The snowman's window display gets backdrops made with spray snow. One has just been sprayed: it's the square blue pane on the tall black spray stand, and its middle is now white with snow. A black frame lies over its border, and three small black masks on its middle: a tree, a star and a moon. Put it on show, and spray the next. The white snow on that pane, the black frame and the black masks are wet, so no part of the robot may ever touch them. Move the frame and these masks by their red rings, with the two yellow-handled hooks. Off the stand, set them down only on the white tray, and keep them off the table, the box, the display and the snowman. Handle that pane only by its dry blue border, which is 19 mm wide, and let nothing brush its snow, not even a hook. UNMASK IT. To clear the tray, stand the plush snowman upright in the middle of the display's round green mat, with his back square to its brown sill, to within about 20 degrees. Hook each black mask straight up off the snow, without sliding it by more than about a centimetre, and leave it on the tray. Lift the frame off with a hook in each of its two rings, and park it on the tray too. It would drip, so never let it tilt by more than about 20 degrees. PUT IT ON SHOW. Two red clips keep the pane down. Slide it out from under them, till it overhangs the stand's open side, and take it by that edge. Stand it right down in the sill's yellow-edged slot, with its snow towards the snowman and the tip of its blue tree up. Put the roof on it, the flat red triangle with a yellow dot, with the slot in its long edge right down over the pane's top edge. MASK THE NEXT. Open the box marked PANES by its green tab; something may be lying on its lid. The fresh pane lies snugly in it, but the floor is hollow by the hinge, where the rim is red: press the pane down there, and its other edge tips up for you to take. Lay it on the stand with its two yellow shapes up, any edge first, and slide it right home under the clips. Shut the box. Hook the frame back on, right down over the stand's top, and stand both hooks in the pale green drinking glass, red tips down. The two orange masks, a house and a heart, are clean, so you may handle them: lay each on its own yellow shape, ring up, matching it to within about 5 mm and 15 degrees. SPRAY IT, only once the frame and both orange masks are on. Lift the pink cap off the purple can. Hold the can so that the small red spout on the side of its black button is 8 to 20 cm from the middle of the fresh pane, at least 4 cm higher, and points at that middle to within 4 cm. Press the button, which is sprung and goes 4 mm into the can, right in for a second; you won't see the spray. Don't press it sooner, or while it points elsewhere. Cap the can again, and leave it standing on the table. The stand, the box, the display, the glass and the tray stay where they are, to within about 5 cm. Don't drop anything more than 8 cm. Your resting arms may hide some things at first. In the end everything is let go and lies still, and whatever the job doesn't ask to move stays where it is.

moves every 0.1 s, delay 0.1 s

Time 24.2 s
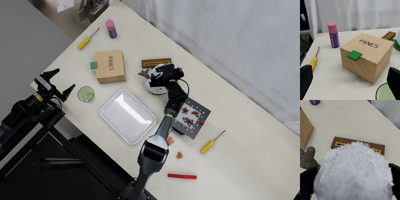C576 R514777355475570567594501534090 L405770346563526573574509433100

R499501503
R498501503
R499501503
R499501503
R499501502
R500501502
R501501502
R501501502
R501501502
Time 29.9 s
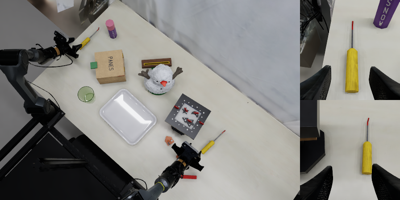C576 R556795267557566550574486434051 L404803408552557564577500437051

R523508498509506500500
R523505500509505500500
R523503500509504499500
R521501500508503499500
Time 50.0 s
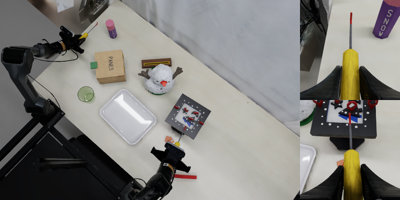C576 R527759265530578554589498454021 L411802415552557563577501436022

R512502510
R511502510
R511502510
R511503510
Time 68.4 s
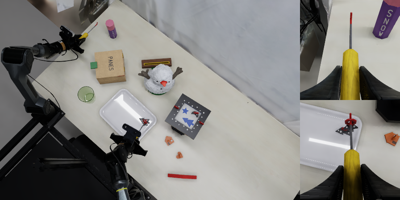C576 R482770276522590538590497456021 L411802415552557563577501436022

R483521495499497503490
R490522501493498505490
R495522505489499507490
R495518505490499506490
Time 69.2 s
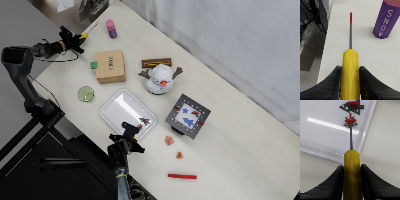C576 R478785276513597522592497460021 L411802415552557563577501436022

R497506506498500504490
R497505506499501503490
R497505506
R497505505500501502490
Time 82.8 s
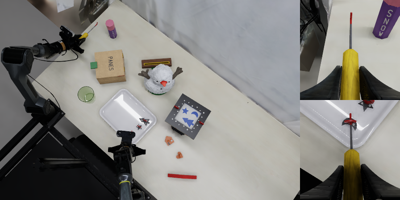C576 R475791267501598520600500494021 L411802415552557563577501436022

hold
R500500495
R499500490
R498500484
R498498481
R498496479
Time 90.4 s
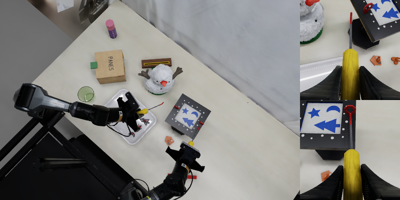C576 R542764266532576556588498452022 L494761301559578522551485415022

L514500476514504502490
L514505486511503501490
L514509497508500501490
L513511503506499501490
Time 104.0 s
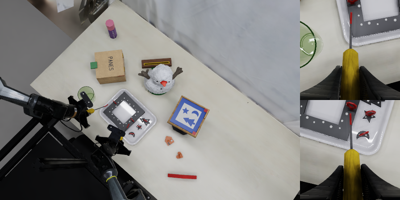C576 R464784275513594530591500459022 L429787308524596517555501417022

R500497496 L499497499
R500498497 L499497499
R501499498 L499498500
hold
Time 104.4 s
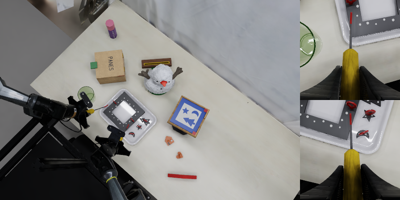C576 R464784274513595530591500459022 L429786308524596516554500416022

hold
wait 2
R515500500502502501490 L506493511501498495490
R530500500504504502490 L512485522502496491490
R541502500506506502490 L516480530503495487490
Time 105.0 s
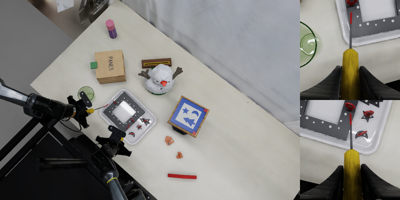C576 R468783274513594531590501457022 L430784310527595517557499418022

R531504500505504502490 L515484524503497489490
R530507500505504501490 L516483526504498489490
R533509500505504500490 L517482531506497488490
R539511500506505500490 L519479537507496487490
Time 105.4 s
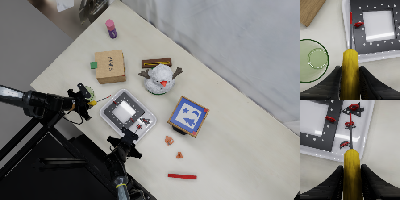C576 R480784274514593535587505451022 L434779319536591522562494422022

R530509501505503500490 L515483529506497489490
R529509501505503499490 L513484531507497491490
R532510500505504498490 L513484535508497491490
R538511499505506498490 L514482541509496490490
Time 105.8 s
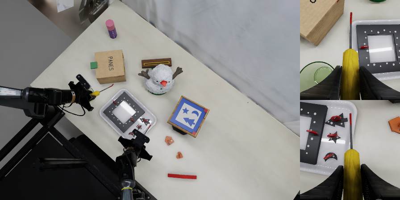C576 R489786274517591538584506447022 L437775328543586528566492425022

R530509500504504498490 L512485533508498492490
R531509500504503497490 L510486534508498493490
R534510499505503496490 L509488538509497494490
R539513497505504495490 L509488543510496494490
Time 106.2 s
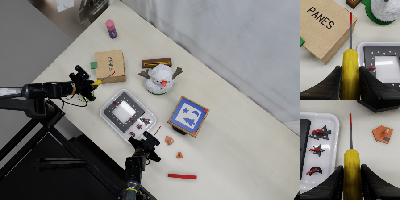C576 R501788273522589541581507442022 L439770340548579537569492428022

R530512498503503496490 L508491534509498496490
R530512497502502496490 L506492535509498497490
R534512496503502495490 L504493539509497497490
R539513495503503494490 L503493544510497497490
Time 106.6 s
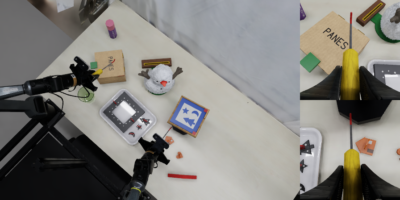C576 R512790272528586543578506437022 L440767352549574546573494432022

R529511497503502496490 L503494535508498498490
R530511497503501496490 L501496535508499499490
R533511497503501495490 L499497539508498499490
R538512496504502494490 L497498544509498499490
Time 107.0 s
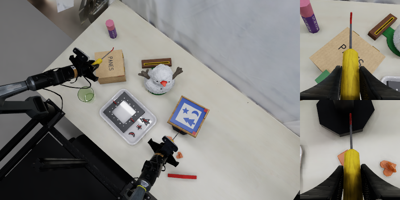C576 R525793270535582545576503435022 L439766365548569555577498436022

R529510497504502496490 L499498535508499500490
R530509498504501495490 L497499534508499500490
R533509499504501495490 L494501538508499501490
R538510499505501494490 L492502543508498500490
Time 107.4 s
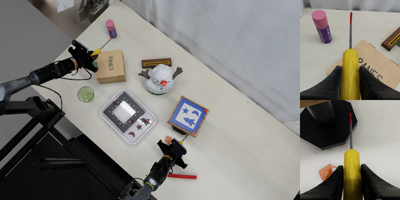C576 R537796269541579546573502431022 L437766377545564562580502440022

R530506501504501494490 L494502534506500500490
R533503504506500493490 L493504532506500501490
R538503505506501492490 L490506535506500501490
R544503505508503492490 L487508539506499501490
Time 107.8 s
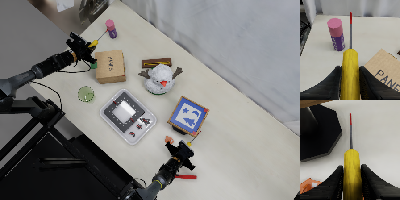C576 R546799268546575547572500431022 L433768387543562566581506442022

R534501505506501493490 L490506531505500501490
R534501505507501493490 L489509530505502501490
R537502506507502492490 L487513531505502501490
R542503506508502491490 L483516534504502501490
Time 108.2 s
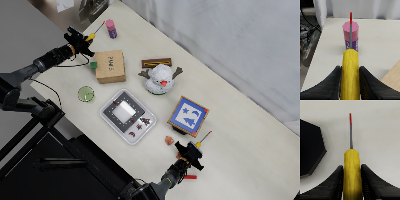C576 R559800269553568551570499429022 L427772399540559570582510444022

R533501506507501492490 L487513526503502500490
R530503505507502493490 L488516523502502499490
R529506505506501493490 L486521523501503498490
R532508504507502492490 L483525525501503499490
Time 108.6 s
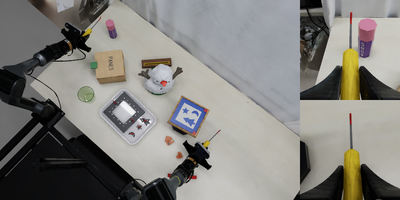C576 R568802271557562553569498428022 L422777407540559571582511444022

R525506503506502494490 L487520520502503499490
R516510502505501496490 L489523515501504498490
R508515502503501497490 L488528513500505497490
R505520501502501498490 L486534512499505496490
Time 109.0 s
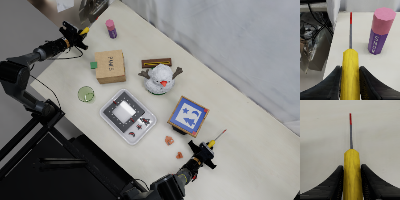C576 R574807271561558555568498427022 L416787413542558569581509442022

R504515501502500498490 L489527508499504497490
R503511502502500498490 L493529502499505496490
R503507502503500498490 L494533499498506494490
R503506501503501498490 L495536496497506493490
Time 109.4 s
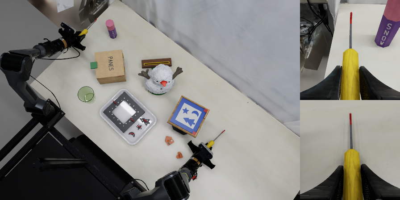C576 R574812271560558555568498427022 L412797416547558566580504440022

R503504501502501498490 L495530494497505495490
R503503500 L499526494499504497490
R502503500 L501523495500503498490
R501503500 L501521495
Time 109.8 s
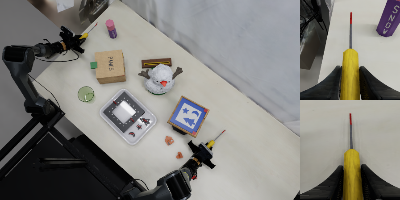C576 R575813272562556555568497427022 L411805415551558563578500437022

R500503500 L500517496
R500503500 L500514496
R500503500 L500512496
R499503500 L500511496
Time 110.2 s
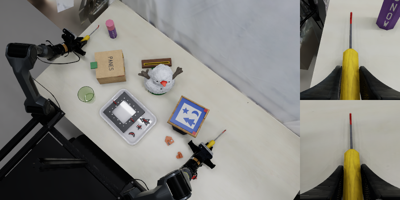C576 R576813272562555556568497427022 L411810415552558562577500436022

R499503500 L500511496
R499503499 L500511496
R499503499 L500510497
R499502499 L500507497
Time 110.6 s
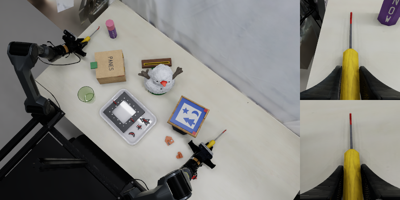C576 R576813272563555556568497426022 L411814415552558562577500436022

R499502499 L500504497
R499502499 L500502497
R499502499 L500502497
R499502499 L500502497
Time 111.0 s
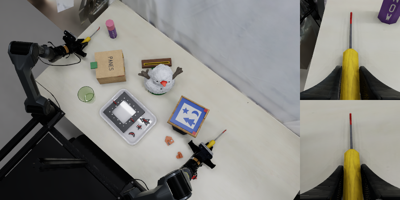C576 R576813272563555556568497426022 L411814415553558563577500436022

R499502499 L499501498
R499502499 L499501498
L499502498
L499502498
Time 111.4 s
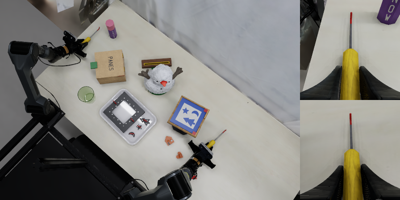C576 R576813272563555556568497426022 L411814414553557563577499436022

L499501499
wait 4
R499501500500500500525 L500501499499500500524
R499501500500500500525 L500501499499500500524
R500500500500500500518 L500501500499500500518
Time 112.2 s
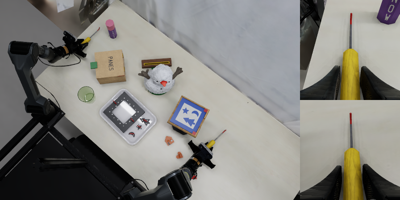C576 R575815271561557555568498426043 L411814414553557563577499436043

R502493501
R502492502
R502492502
R502492502
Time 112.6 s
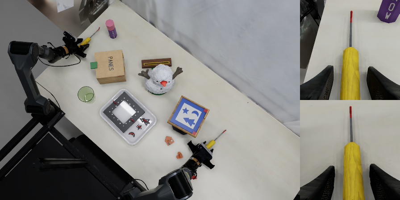C576 R575815271561557555568498426045 L411815414553558562577499436044

R496474496 L495481495
R489457491 L491464489
R482445491495500499500 L504452482501499498500
R477442495488500500500 L520450478501497496500
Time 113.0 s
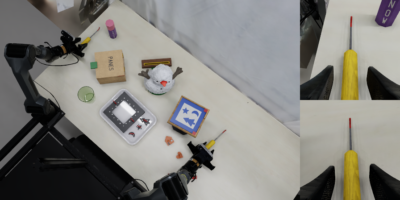C576 R573803269563555554567496426045 L409806412553557563577499436044

R477442504482498503460 L536453473499496493496
R477443512479495505460 L545455471498495490500
R488456518482494507472 L541461473497495490500
R497468522485494508491 L535467476497495491500
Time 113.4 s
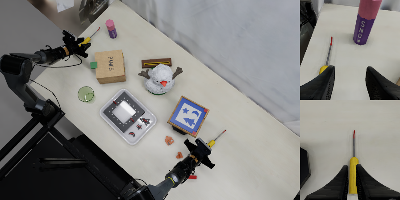C576 R566785272559568544571482432000 L423791403555554564579492439041

R501477525488493509500 L530471478497496492500
R500484520493494507500 L521479484497497494500
R499490522495493509500 L520479484497498493500
R499492526496493511500 L523477481496498493500
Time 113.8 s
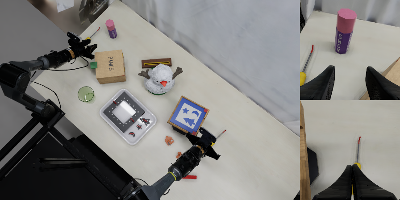C576 R567778278552576540576481438000 L430785397556552564580486441041

R499490531496491513500 L528473478496499492500
R498492525498493510500 L522478483497499494500
R495494524499493510500 L522476484498500493500
R494495525500492511500 L525472483497500493500
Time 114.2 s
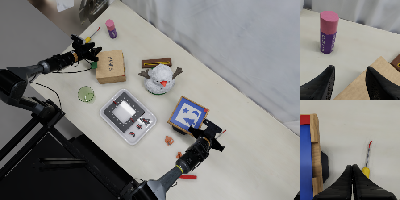C576 R568775285539583540582488445000 L437779391559552562579478443041

R493494528501491513500 L529467480497501492500
R494495522501493510500 L523473485498501493500
R495497513501496506500 L522473483497501494500
R498499507501498503500 L524472480496501494500
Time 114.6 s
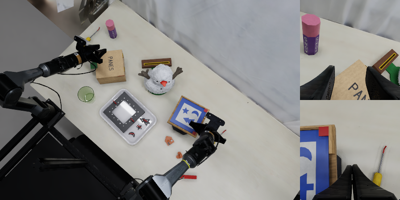C576 R566774292525587543587499451000 L445772384563551559577471443041

R499499505 L528468476496502493500
R500499504 L522473482497501494500
R500498504 L522473481497502494500
R500498504 L523471479496502494500
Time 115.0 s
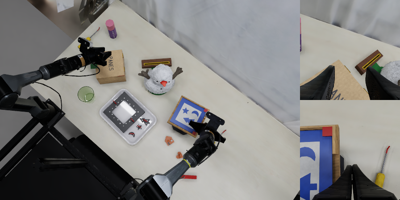C576 R566774292524587544588500452000 L452766378566551555575466443041

R500499503 L526467474495503493500
R500500502 L520472480497502494500
L520472479496502495500
L521471476495502495500
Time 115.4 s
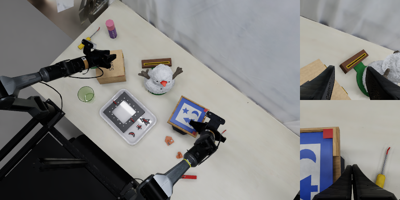C576 R566773293524587544588500452000 L459759371569551551572460443041

L524467472494503494500
L518472479496502494500
L518472478496503494500
L519470475495503495500
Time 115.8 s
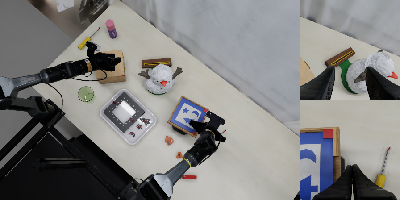C576 R566773293524587544588500452000 L466752364572551546569453444041

L522466470494504494500
L517472476496503495500
L516472476495503494500
L517471473494503494500
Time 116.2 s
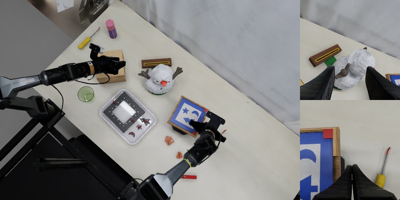C576 R566773293524587544588500452000 L472746357576551541565448445041

L521467469494504494500
L516473476495503495500
L516475476495504495500
L518476473494504495500
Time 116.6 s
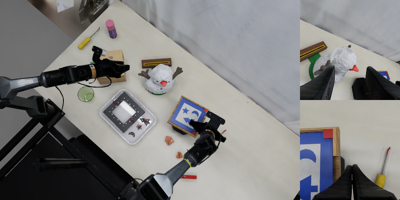C576 R566773293524587544588500452000 L478737348580549536560441446041

L521472468493505494500
L516477475494504495500
L516476475494505495500
L517474472493505495500
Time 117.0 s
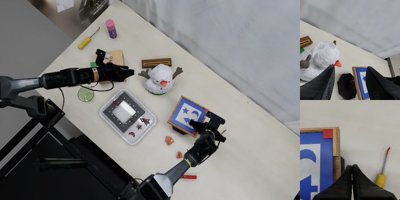C576 R566773293524587544588500452000 L483730341583547530555435448041

L520471467493507494500
L515476474495505495500
L515476474495505495500
L516474471494506495500
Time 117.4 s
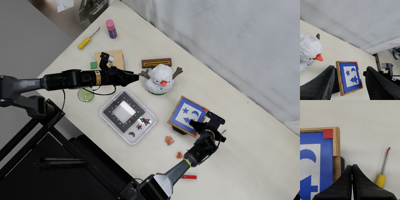C576 R566773293524587544588500452000 L489723333587545522549429450041

L518471468494507494500
L514476473495506494500
L512479477496506495500
L511481479496505495500
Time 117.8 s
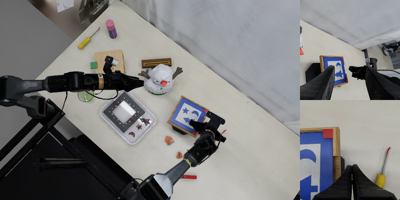C576 R566773293524587544588500452000 L494716324590541514542423452041

L510481480497505496500
L508482482498504496500
L506485485498504497500
L505487487498503497500
